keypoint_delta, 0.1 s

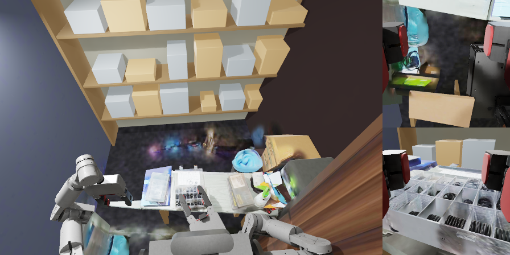R -24 1197 479, -41 5 91, 91 1 41, 106. L -434 1122 394, 0 100 -1, 100 0 3, 106. Camera 1266, -1 76 65, 100 2 0

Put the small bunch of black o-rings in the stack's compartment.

R500499498504498501496500498 L500500500500500500500500500
